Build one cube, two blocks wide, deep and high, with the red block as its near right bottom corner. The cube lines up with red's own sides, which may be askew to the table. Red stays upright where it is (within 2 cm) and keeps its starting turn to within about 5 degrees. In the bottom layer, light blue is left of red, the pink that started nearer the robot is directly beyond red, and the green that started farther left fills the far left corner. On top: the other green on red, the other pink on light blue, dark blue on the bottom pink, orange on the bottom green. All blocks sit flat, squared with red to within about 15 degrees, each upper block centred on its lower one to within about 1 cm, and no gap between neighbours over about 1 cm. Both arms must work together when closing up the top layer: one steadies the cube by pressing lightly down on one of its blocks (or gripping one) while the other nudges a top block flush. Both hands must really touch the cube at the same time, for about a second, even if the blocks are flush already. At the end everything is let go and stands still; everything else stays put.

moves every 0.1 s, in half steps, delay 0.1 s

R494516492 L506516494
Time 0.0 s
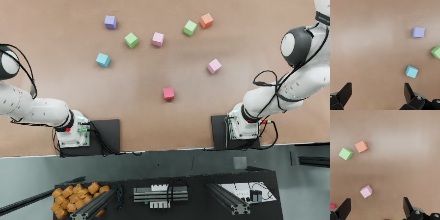C578 R610684439497600494600503506089e617643329 L353683428495600500600505498088e356642313

R489532482500498500500 L514532489
R481554469500490500500 L525558481
R474568455502482500500 L535574471502502500500
R471572441504476500500 L540580460502504500500
R471574431504466500500 L542578450
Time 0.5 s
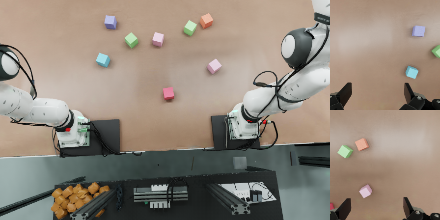C578 R608692438497600492599504510089e617643327 L355691429495600499600505497088e356641312

R473572427506458498500 L540576446504504498500
R475570429506452498500 L538574444504506498500
R479568431506448498500 L538576446504508498500
R483566435508446498500 L540576446504508496500
R485566439508446496500 L542576448504508496500
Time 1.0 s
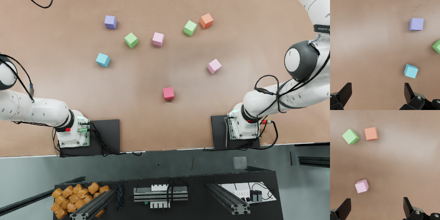C578 R602705430497600492594505533089e617641317 L361706424495600498600505493088e356640306

R486564441508444496500 L542576450504508496500
R486564441508444496500 L544576450504508496500
R486562441508444496500 L544574450504508494500
R486562443508444496500 L544574450504508494500
R486560443508444496500 L544572452504510494500
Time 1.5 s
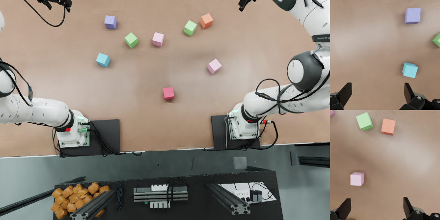C578 R597721421499600493575506566089e617640308 L368724417495600498599504486088e357639300

R486560443508444496500 L544572452504510494500
R486558443508444496500 L544570452504510494500
R486558445508444496500 L542570452504510494500
R486558445508444498500 L542570454504510494500
R486558447510444498500 L542570454504510494500
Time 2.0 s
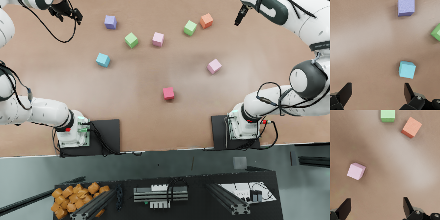C578 R593734413500600494548505587089e618639303 L375740411496600498598504480088e357639299

R486558447510444498500 L542570454504510494500
R486556447508444498500 L542570456504510494500
R486556447508444498500 L542570458504510494500
R486554449508442500500 L544570460502510494500
R486554449508442500500 L544574462502510494500
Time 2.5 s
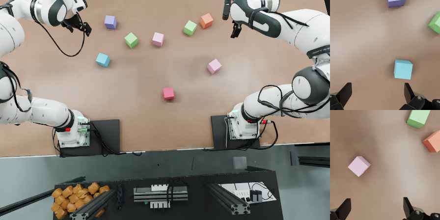C578 R588748405501600496515504599089e619640300 L382755405497600500597503475088e358639299

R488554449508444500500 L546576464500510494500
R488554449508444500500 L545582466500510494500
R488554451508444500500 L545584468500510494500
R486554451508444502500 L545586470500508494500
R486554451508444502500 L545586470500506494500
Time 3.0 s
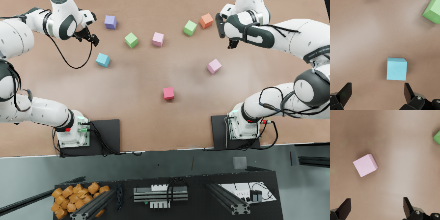C578 R585760398501600497484503599089e620640299 L387768399498600500595502469088e359640301

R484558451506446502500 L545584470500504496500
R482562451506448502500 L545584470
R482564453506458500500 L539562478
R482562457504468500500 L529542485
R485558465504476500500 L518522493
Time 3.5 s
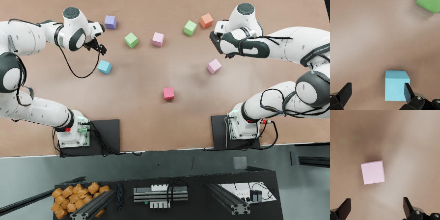C578 R580774388500600499452501588089e621640300 L394784393499600500594500465088e362641309

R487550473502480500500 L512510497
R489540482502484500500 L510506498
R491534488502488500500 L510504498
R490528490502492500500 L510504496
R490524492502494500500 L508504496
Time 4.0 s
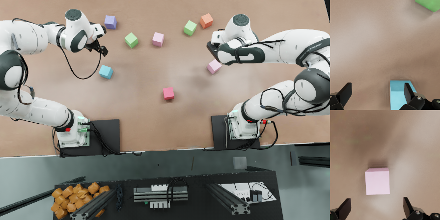C578 R578782383500600499444500583089e619639302 L395786393500600499594500466088e363642311

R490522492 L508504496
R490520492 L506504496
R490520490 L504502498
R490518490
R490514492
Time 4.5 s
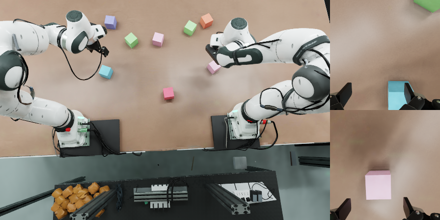C578 R577785381500600499443500582089e618639305 L397787392500600500594500466088e363642311

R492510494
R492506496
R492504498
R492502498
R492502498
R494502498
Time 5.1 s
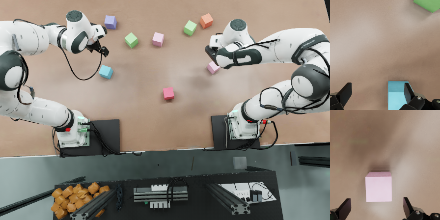C578 R577786381499600500442500582089e618639306 L397787392500600500594500466088e363642311

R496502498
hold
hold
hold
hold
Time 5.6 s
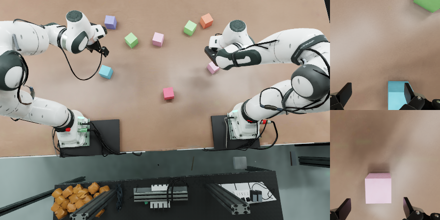C578 R576787381499600500442500581089e617639306 L397787392500600500594500466088e363642311

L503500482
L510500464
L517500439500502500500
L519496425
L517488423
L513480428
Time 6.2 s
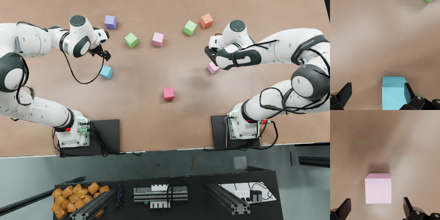C578 R576787381499600500442500582089e617639306 L399789387499600499594500465088e364641310

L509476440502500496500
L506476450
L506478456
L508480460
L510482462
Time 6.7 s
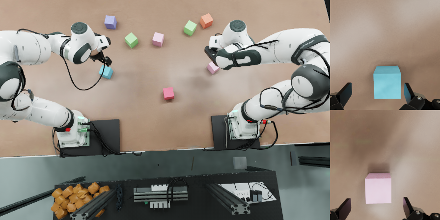C578 R576787381499600500442500582089e617639306 L401789378498600499593501463088e363640304

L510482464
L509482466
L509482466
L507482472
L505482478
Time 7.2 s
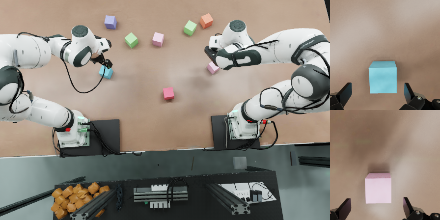C578 R576787381499600500442500582089e617639306 L402789374498600499593501463088e363640301

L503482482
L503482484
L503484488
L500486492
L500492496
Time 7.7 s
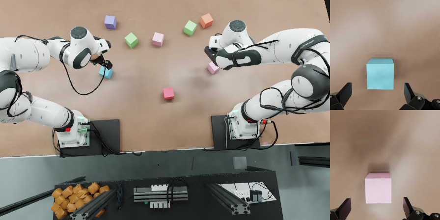C578 R576787381499600500442500582089e617639306 L402787372500600500594500466088e362639298

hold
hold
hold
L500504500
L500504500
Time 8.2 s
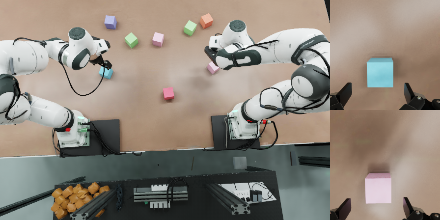C578 R576787381499600500442500582089e617639306 L402786372501600501594499465088e361639295

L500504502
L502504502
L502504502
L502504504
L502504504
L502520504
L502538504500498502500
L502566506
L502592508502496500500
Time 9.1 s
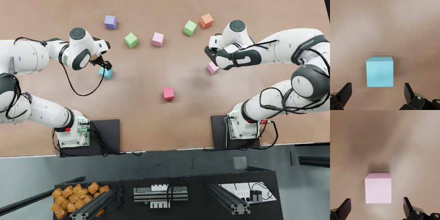C578 R576787381499600500442500582089e617639306 L402788371501600500594499465088e362640298

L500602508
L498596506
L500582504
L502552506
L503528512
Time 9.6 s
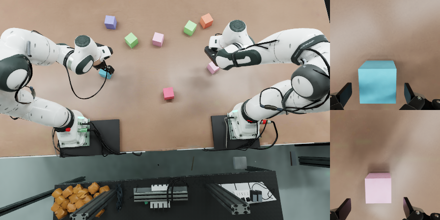C578 R576787381499600500442500582089e617639306 L402801370501600499594499465088e366642313

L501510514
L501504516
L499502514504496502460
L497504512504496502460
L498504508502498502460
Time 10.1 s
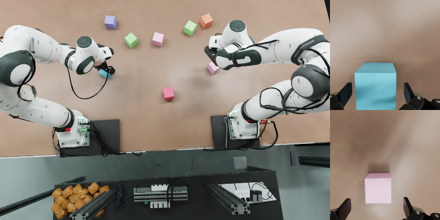C578 R576787381499600500442500582089e617639306 L402804371501600499594499466079e367644317

L500506506502500500460
L500500502500500500460
L502492500500500500460
L512468495500500500460
L525444487
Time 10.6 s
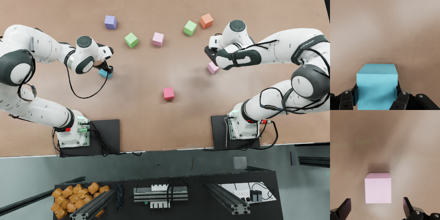C578 R576787381499600500442500582089e617639306 L402804372500600501594500467059e367644316

L547434472498506500490
L564428461500512500490
L576434449500522500490
L583446441500530500490
L585456440500536500490
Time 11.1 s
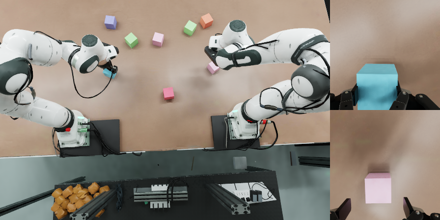C578 R576787381499600500442500582089e617639306 L410799370500600500593500463059e368642311

L585462442498540500490
L582466443498544500490
L582466445498546500490
L582468445498546500490
L582470443496546500490
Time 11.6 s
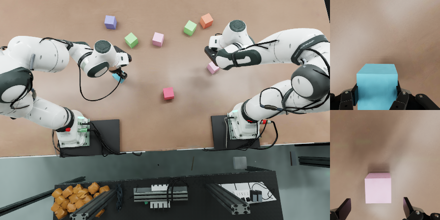C578 R576787381499600500442500582089e617639306 L428794361500600502580501440059e370642307

L584472444496548500490
L584476446496548502490
L586478446496548502490
L588482446496548502490
L588486448496550502490
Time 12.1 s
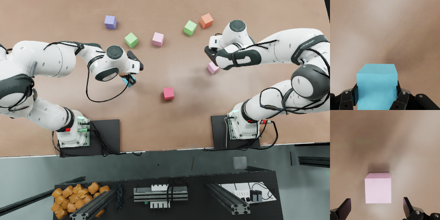C578 R576787381499600500442500582089e617639306 L444790352501600502561501421059e373642305

L588488448496550502490
L588490448496550504490
L588488448496550504490
L590488446496548504490
L588488448496542504490
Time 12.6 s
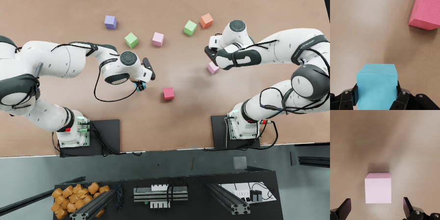C578 R576787381499600500442500582089e617639306 L460787345502600502538501407059e377644308

L580488451496538504490
L564492459496530504490
L552492464496522504490
L543494468496518504490
L537492470498514504490
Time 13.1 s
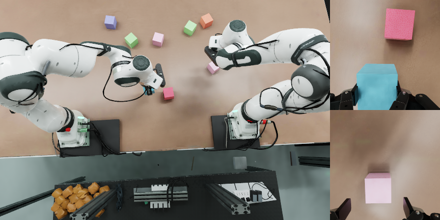C578 R576787381499600500442500582089e617639306 L473786339502600501522500403059e382646312

L533492471498512504490
L527492471498510504490
L523492473498508504490
L517494477498508504490
L515494477500506504490
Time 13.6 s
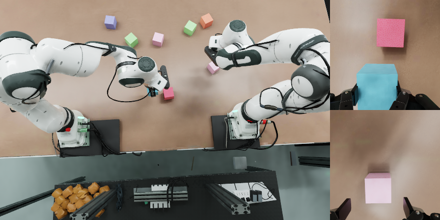C578 R576787381499600500442500582089e617639306 L478785336502600500518500402059e385647313

L517494475500506504490
L519492473
L515492475
L511492478
L507494482
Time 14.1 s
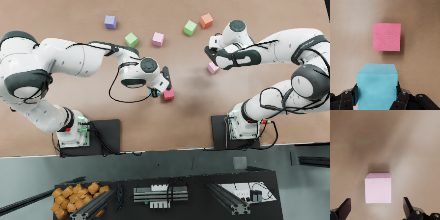C578 R576787381499600500442500582089e617639306 L481785335502600500517500401059e386648314

L503494482
L503494482
L503494482
L503494484
L503496488
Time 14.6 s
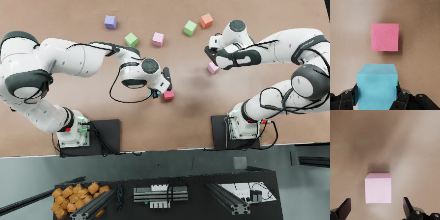C578 R576787381499600500442500582089e617639306 L481785334501600500516500401059e387648314

L500498494
hold
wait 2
L502518498
L508536496
L512560497500498500490
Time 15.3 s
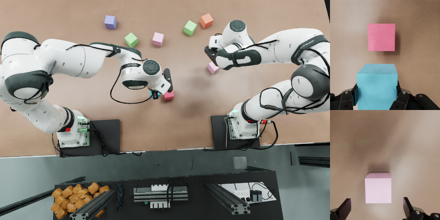C578 R576787381500600500442500582089e617639306 L481785333500600500516500401059e387649314

L518578499
R502506500 L522580501
R502512500 L524574503
R504542500 L528558503
R504572500 L530542505
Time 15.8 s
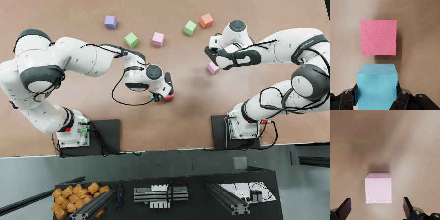C578 R576787380500600500442500582089e617640307 L483797332498600500517500401059e394654320

R506584500 L530528505
R506594498 L526522505
R504594498 L520520505
R502570500 L514514505
R500550502 L510510504
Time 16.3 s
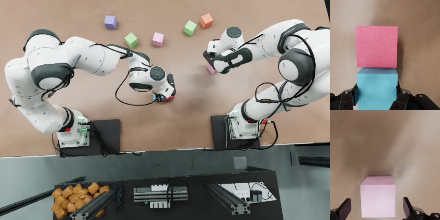C578 R577799380500600499443500582089e610641319 L486802332498600500517500401059e398658323

R498524506 L508504504
R498508508 L508502504
R498500506504498502460 L506500502
R498498504504498502460
R500498504504498502460
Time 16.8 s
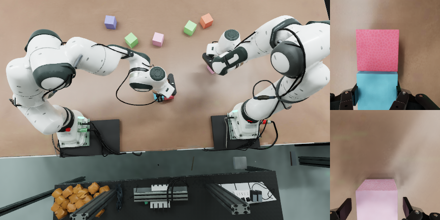C578 R577806380501600498443502582079e606643326 L487803333500600500517500401059e399659323

R500498504504498502460
R500500502502498500460 L498502500500498500530
R502500498502498500460 L498502502500498500530
R500482496502500500460 L498494500498498500530
R500464496500500500460 L498488500498500500523
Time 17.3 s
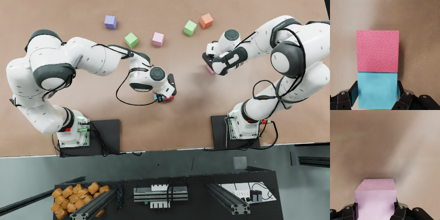C578 R577805381500600500442500581055e606643325 L487803333500600500517500401072e399659323

R477444487500498500490 L498458500498500500510
R453426480500496500490 L498428498
R427424471500486500490 L487408517
R409430464500478500490 L468396535
R429450467500484500490 L465416533
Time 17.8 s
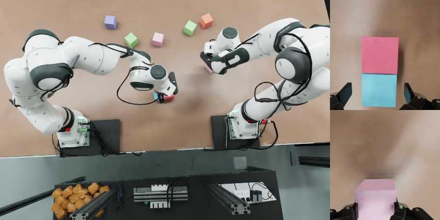C578 R571799380500600500438500578055e608642321 L489797335501600501518501402088e397657322

R427462465500478500490 L452438544498498502500
R425468465498470500490 L444460550496496502500
R414468462498460500490 L435476557494494504500
R404466460498454500490 L429482565494490504500
R402468460498452500490 L429484571494488502500
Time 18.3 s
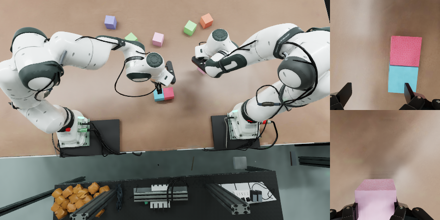C578 R557795375500600501424499565055e607641316 L485789347501600502522502402088e391653322

R402470460496450498490 L431482571494486502500
R402474460496450498490 L433480569494484502500
R402476462496450498490 L435478567494484500500
R400480462496450498490 L437478565494484500500
R400486462496450496490 L439478565496484500500
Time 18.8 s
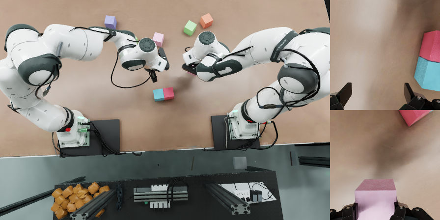C578 R540789370499600502407498538055e605641314 L476790364500600502533502406088e387653325

R399488464496450496490 L443478568496484500500
R397490464496450496490 L447478568494484500500
R397490464494450496490 L449476568494484498500
R397490464494450496490 L451478570494484498500
R398490462496456496490 L451480570492482500500
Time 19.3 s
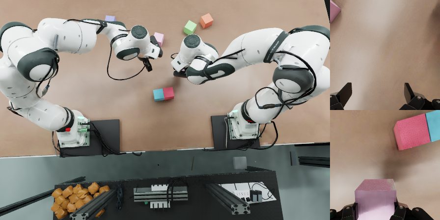C578 R523786364498600502400498507055e600643316 L466789380500600503545503411088e384653328

R396492462496462496490 L453482570492482500500
R398492460496468496490 L457484568492484498500
R409494464496478496490 L461488570492484498500
R423498469496486496490 L463492570490484498500
R435500473496492496490 L465496571488484497500
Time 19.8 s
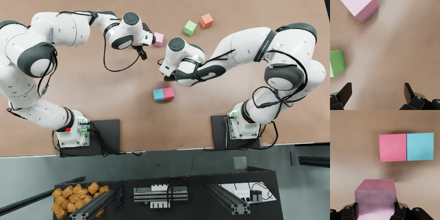C578 R507784359498600502401498486055e593645320 L457787396499600505556505417088e381653331

R455500478496496496490 L467500573488484495500
R471500481496498496490 L467502575488484495500
R483498483 L469502573490486496500
R489498484 L471500569490488496500
R491496482 L475498561490492496500
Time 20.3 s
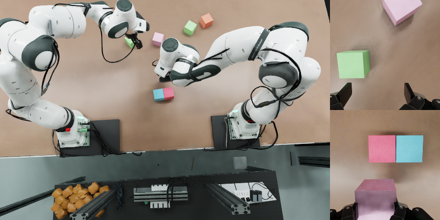C578 R501785359498600501401498483055e590647322 L448787412498600505566505425088e380656336

R491496482 L480498553488496495500
R491496486 L486498541488498495500
R490498490 L493498532490500494500
R494502496 L497498524490500494500
L497496516490502494500
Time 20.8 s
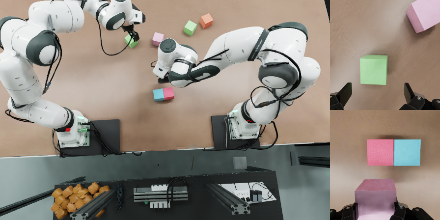C578 R500784356500600500401500483055e589647322 L443787423498600504569505428088e379659341

L497496512490502496500
L498496510490504496500
L498496508490504494500
L498496508490504494500
L498496508488504493500
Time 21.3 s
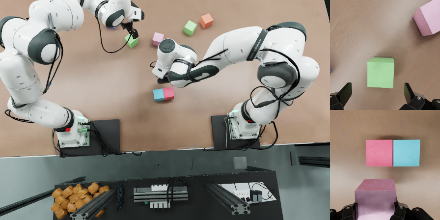C578 R500785356500600499401500483055e589647322 L442787427498600505570505428088e379661342

L500496504488502493500
L504496498490502494500
L506498494490504494500
L506498490490504494500
L506496490490504494500
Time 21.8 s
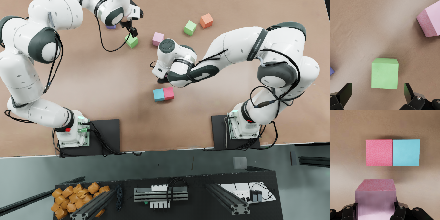C578 R500785356500600499401500483055e589647322 L440787429498600504570505429088e379661343

L506496490490504494500
L506496492492504496500
L504496496494502498500
L504498496
L504500498
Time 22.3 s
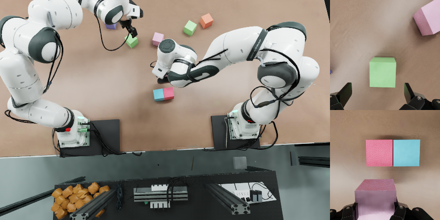C578 R500785356500600499401500483055e589647322 L441786428500600500569501428088e379661344

L504502498
hold
hold
hold
hold
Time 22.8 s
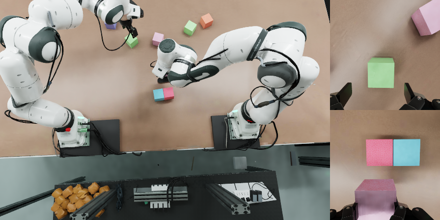C578 R500785357500600500401500483055e588648322 L442787428500600500569500427088e379662344

hold
R502516498
R502534496
R502560494500502500490
R500584490
R499592486
R497588484498502500490
R497572482 L500504500
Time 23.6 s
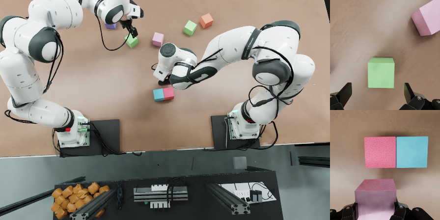C578 R501793356500600501401500484055e585650325 L442787428500600500569500427088e379662344

R497556478 L500510500
R497540474 L500534498
R499532470 L502556498
R499528474 L504578500
R501528478 L504590504
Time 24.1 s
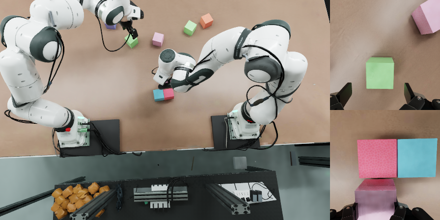C578 R501801354500600500401500485055e581653328 L441789427500600498569499427088e379663345

R501526486 L502582506
R500522490 L500570510506500500500
R500518492 L497542512508502502500
R500516492 L497520514508502504500
R500514492 L497504514508502504500
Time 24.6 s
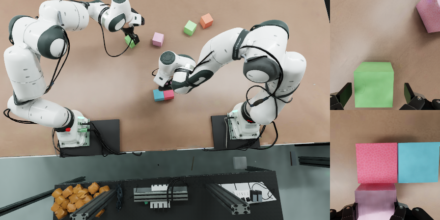C578 R501803352500600500401500485055e580654328 L442803426502600496569496428088e381669350

R500514492 L497498516510502504500
R500510494 L495500514508502504460
R500506496 L495502512508502504460
R500500500500500500534 L496502508508502504460
R500498502500500500534 L498502504506500504460
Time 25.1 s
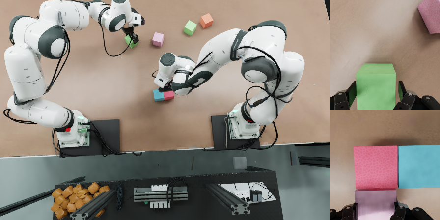C578 R501805351500600500401500485055e579654328 L442803427502600498568498427065e381669351

R500490502500500500534 L498496500504498502460
R500484502500500500526 L498488498502498502460
R500454502500500500513 L503464488500498500460
R500424502 L507438476
R511404518 L516430453500502500490
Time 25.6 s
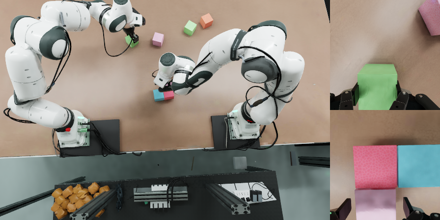C578 R500804351500600500401500485089e579654328 L443803428500600500568500427058e382669350

R529394531498502498500 L523430427498506500490
R531414527 L513448426496506502490
R544438540496504498500 L514462413496510502490
R552462546494508500500 L514470405496514502490
R560474555494510500500 L518472399496518502490
